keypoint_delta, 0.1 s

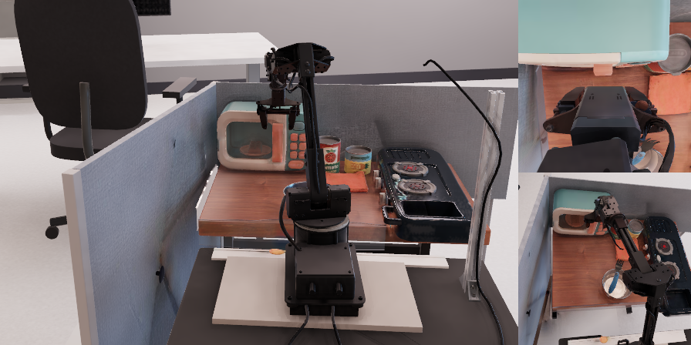R 45 427 1448, 2 97 24, 100 0 -8, 51. Camera 566, 0 36 93, 100 0 0

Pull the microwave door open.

R500500500495500500504500500
